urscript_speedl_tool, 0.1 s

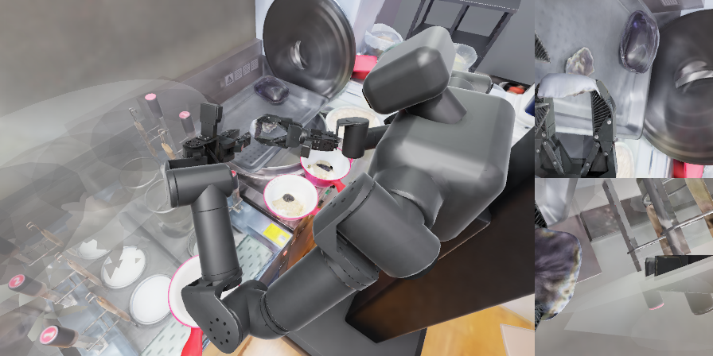R -36 545 676, -98 -4 21, 12 -93 36, 57. L -79 506 589, 38 38 85, 92 -4 -39, 33. Camera 951, 0 77 63, 100 0 0

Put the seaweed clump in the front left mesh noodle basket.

speedl(in_tool([0.000, 0.000, 0.000, 0.00, 0.00, 0.00]), a=5) # right
rq_move(127) # right
speedl(in_tool([0.006, 0.011, 0.158, -0.02, -0.08, 0.01]), a=5) # left
rq_move(175) # left
